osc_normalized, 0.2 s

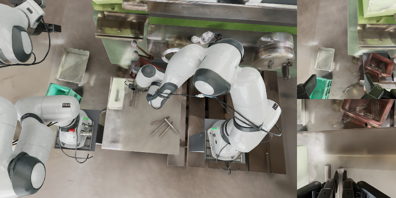R 234 95 17, 1 20 -98, -4 -98 -20, 12. L 352 480 463, 48 0 -88, 0 -100 0, 89. Camera -140 7 1242, 26 1 -97, 8 -100 1

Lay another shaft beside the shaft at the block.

[0.000, 0.000, 0.002, 0.000, 0.000, 0.000, 1.00, 0.000, 0.000, 0.000, 0.000, 0.000, 0.000, -0.99]
